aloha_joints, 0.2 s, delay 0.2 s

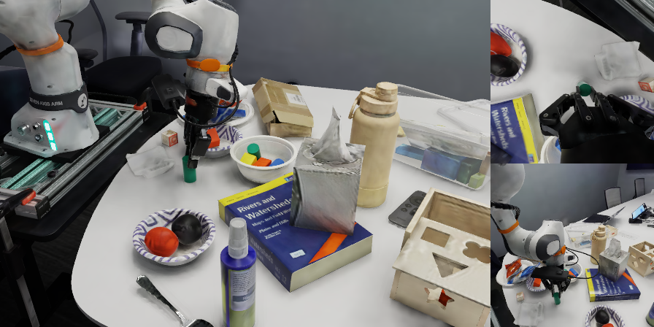R joints -5 7 5 -159 -21 154 -16, 323 -13 54, -19 -16 -97, -58 81 -2, 29. Camera 689 -820 577, -24 82 -52, 96 28 0
[-0.086, 0.114, 0.086, -2.777, -0.364, 2.689, -0.282, 0.33]

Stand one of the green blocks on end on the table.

[-0.082, 0.120, 0.080, -2.771, -0.366, 2.689, -0.282, 0.00]
